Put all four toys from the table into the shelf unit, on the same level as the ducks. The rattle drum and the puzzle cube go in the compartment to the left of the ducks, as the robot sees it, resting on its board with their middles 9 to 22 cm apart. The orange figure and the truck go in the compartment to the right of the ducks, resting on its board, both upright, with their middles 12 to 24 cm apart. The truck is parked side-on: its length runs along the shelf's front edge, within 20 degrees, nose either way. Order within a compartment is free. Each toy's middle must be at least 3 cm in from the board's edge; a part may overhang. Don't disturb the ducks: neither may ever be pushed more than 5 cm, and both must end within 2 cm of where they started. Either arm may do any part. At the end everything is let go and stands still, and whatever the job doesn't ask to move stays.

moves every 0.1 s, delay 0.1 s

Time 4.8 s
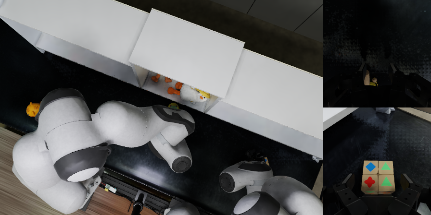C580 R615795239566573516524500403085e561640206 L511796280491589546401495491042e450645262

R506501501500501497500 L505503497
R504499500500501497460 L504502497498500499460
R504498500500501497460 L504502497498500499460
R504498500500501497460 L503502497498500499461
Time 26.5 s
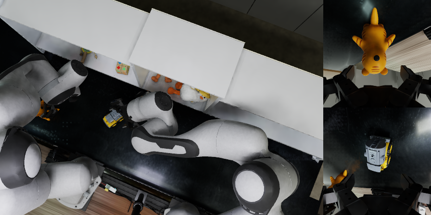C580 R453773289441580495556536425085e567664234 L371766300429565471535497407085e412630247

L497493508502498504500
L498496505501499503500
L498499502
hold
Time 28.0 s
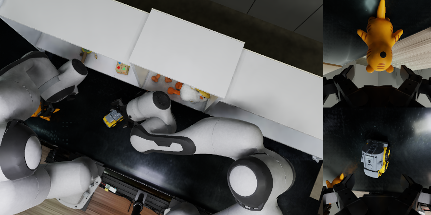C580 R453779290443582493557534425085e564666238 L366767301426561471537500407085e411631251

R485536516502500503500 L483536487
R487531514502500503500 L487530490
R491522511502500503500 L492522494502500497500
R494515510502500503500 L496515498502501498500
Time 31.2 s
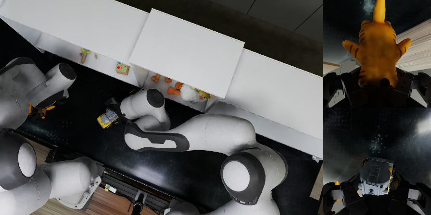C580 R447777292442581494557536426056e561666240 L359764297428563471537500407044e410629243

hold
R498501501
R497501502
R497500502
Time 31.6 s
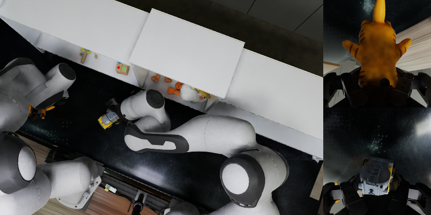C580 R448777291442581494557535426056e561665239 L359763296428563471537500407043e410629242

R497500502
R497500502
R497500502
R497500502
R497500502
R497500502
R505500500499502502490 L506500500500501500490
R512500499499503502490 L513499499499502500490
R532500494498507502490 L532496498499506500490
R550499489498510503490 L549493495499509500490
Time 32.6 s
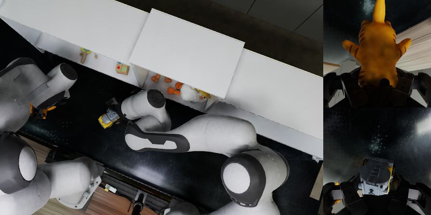C580 R449777292442581494555535424056e564665237 L362764296428563471536499407043e412629241

R571498483497514504490 L569488493499513500490
R584496478497517504490 L581483490499516500490
R591496475497518504490 L586480489500518501490
R593495473497518504490 L586478489500518500490
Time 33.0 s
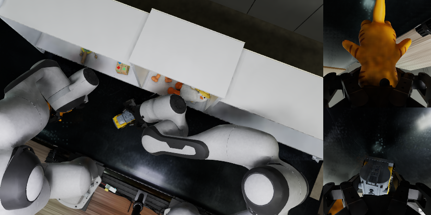C580 R471777289438579500541532415056e577664224 L385762295425562479524496403043e416628237

R591495471497518504490 L584479489500518500490
R589496470497518503490 L583479490499518500490
R587496469497517503490 L583480492499518500490
R586497469496517503490 L585480495498517499490
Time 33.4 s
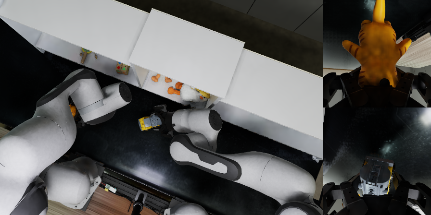C580 R496776284436576510523531408056e589663203 L409759290422562490509495401043e419628229

R585495471497516502490 L588481497498517499490
R584493472497516501490 L589482498498517499490
R582490474499516500490 L591486499498519500490
R581488475500516499490 L592490499497520500490
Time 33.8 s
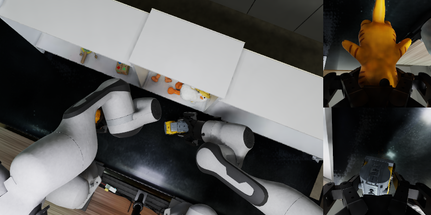C580 R528774278438576521502529404056e592662174 L438752287422562507487495401043e423629228

R581488475500516497490 L594494501497523501490
R581488475500516496490 L595496502498526501490
R581489476500516496490 L595498505499528501490
R582489476500516495490e471493452 L595498508500530501490
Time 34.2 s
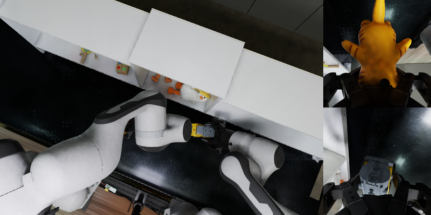C580 R554770272446577534484531406056e586661154 L465750285427563525462493408043e429630234

R584490477500516495490 L596498509501531501490
R585490478499516495490 L597498510501532502490
R585490479499516495490 L598498509501532502490
R584489480499515495490 L599499509501531502490
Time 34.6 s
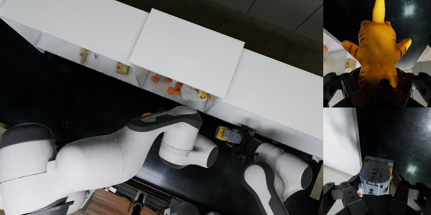C580 R578767268456578544469533411056e580660143 L488749284437563546437494422043e437633240

R582489482499515496490 L599499509501531501490
R580490484499515496490 L600499509502531501490
R571493493499512497490 L600499509502531501490
R563498500499510498490 L600499508502531501490
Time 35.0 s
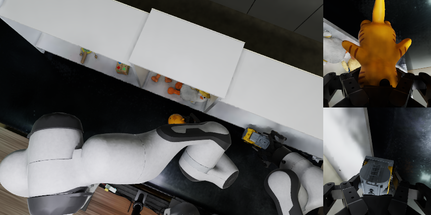C580 R607762263470579553454537419056e577661139 L520748284458562566413495450043e449639246

R548504514498506499490 L601499507502531502490
R537508527497502500490e526502536 L602500507502532501490
R527511534 L599502511501530501490
R521513535 L595504515501529500490
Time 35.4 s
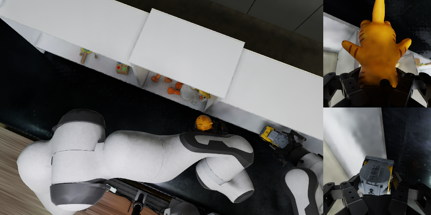C580 R620762266474580555451538422056e580661142 L543746283478560577403495476043e457644249

R516515526 L582507528501523500490
R512517516 L570509539501518500490
R508515507 L555512551500511500490
R505513502 L545514560500507500490
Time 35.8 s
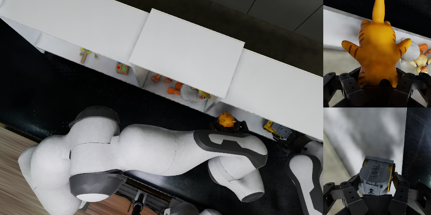C580 R624764275474581553452537421056e587663151 L564747288495560580400494497043e464651253

R503510500 L537516558500504500490
R502508499 L533517554501503499490
R502506499 L527518540501503499490
R502505500 L523517530501504499490
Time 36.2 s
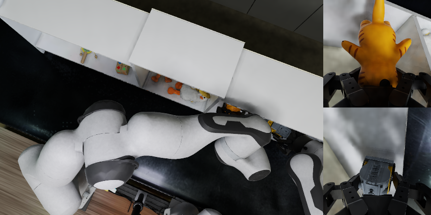C580 R625766275473580553451536421056e588664152 L573751304495560580400494499043e469658258

R502505500 L518514519501504499490
R501505500 L516509513501504499490
R501504499 L513505510501504499490
R501502499 L512501509502504499490
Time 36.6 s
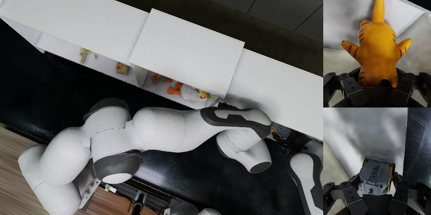C580 R625767275473581553451536421056e588664152 L574755306495561579400493499042e471661260

L512500509502504499490
L511500509502504499490
L511500508502503499490
L509501507501503499490
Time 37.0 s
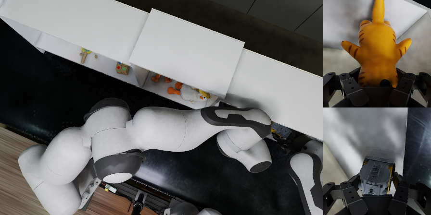C580 R625767275473581553451536421056e589664152 L576755307497560580400494501042e471662260

L506501505
L504501503
hold
hold
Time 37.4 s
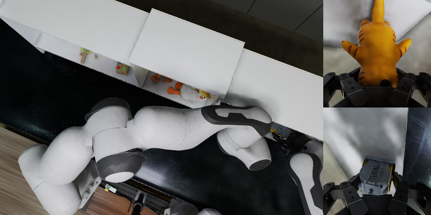C580 R625767275473581553451536420056e589664152 L577755309499560580400495502042e472662260

hold
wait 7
R499502499 L498503500
R499505499 L498506499
R499505499501501500528 L498508499
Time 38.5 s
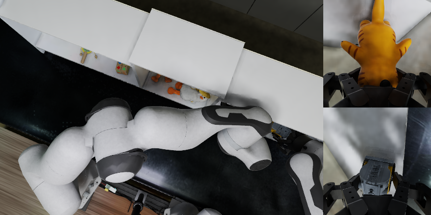C580 R625767275473581552451536420056e589664152 L578755309499560580400495503042e472662260

R499505499501501500528 L499509499
R499503501501500500528 L499508499500500499540
R498502501501500500521 L500506499501500499540
R500500499501500500513 L500504499501500499540
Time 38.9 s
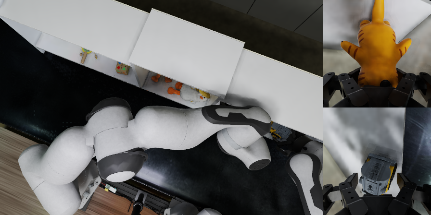C580 R626768275474581552451535421081e589665152 L577757309498560580400494503051e472663260

R502499497 L500503498501499499534
R509494491 L500503498500499499525
R515489485 L500503498500499499516
R523482478 L500500496500499499506
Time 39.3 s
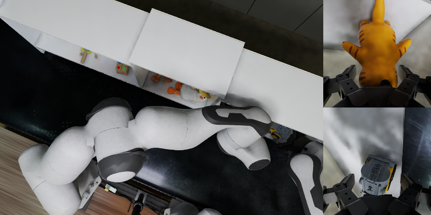C580 R627768273475581553449536421085e588664151 L577757309499560580400494503085e472663260

R526476473 L499497494
R526475473501497501500 L500490487
R523475475501497501500 L499482481
R515480482501497502500 L498473474
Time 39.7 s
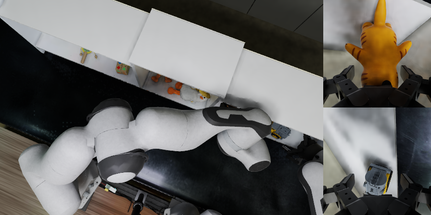C580 R636763265477582553449536422085e585664147 L579757307500560580400495504085e473663259

R508484488502496502500 L496464468
R501488495502496503500 L493462467
R497491499502496503500 L491463468
R495492501502496503500 L488471475
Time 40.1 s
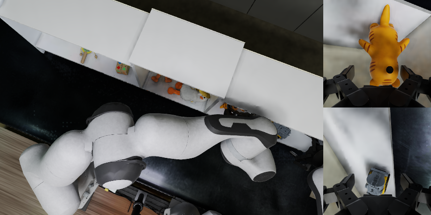C580 R640760261477582552449535422085e584664145 L581748298501559580400497504085e472660256

R495493502502496503500 L487478482500498502500
R495493502503497503500 L485487489499498503500
R495493502503497503500 L484493494499498503500
R496494502502497502500 L484495496499498504500
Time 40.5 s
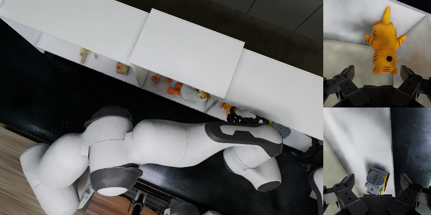C580 R639760262475582552450535421085e584664145 L582744295502559581400498503085e471658254

R498495501 L484496496499498504500
R499497500 L485495496499498503500
L485495496499498503500
L488495497499499503500
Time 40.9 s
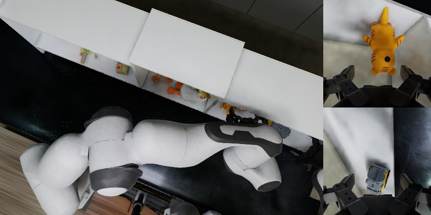C580 R639758262474581553451536420085e584664145 L580744294500559580400497502085e471657253

L491495498
L495497499
L497499500
hold
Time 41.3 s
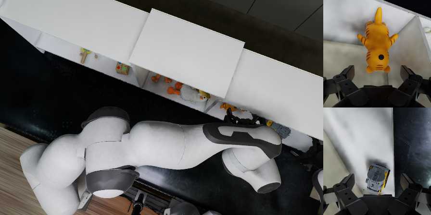C580 R639758262473580553451536421085e584664144 L577742293498560580400495502085e470656253

L501502501
L502502501
L503501500
L503501500
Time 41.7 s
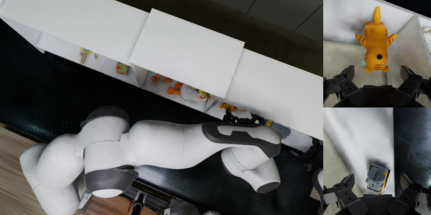C580 R638758262473580553451536421085e584664144 L577742294498560580400495502085e469656253

L503501500
L503501500
L503501500
L503501500
L503501500
L503501500
L503501500
L503501500
L503501500
L503501500
L503502500
L502502500
L502502500
L502501500
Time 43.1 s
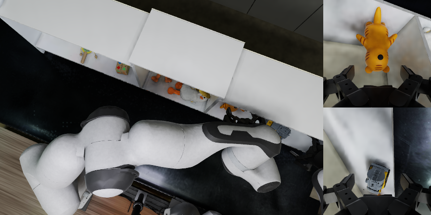C580 R638758262473580553451536421085e584664144 L577743294498560580400495502085e469656253

done
